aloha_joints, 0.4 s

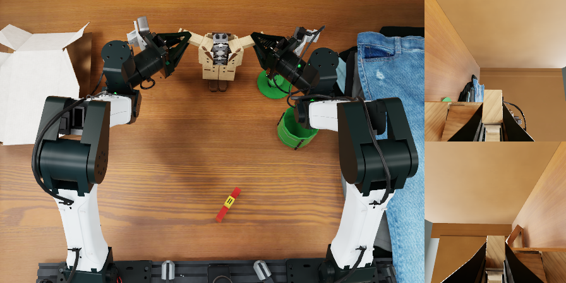R joints 7 126 62 64 -40 91, 526 -89 154, 70 71 0, -1 0 -100, 13. L joints -7 128 66 61 46 -90, 525 71 154, 62 -79 -1, 1 0 100, 13. Camera 29 35 866, 32 -3 -95, -1 -100 2
[-0.119, 2.233, 1.152, 1.058, 0.798, -1.564, 0.14, 0.116, 2.206, 1.080, 1.123, -0.692, 1.584, 0.14]

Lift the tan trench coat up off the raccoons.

[-0.053, 2.380, 1.469, 0.930, 1.185, -1.551, 0.08, 0.026, 2.337, 1.375, 0.996, -1.110, 1.564, 0.08]
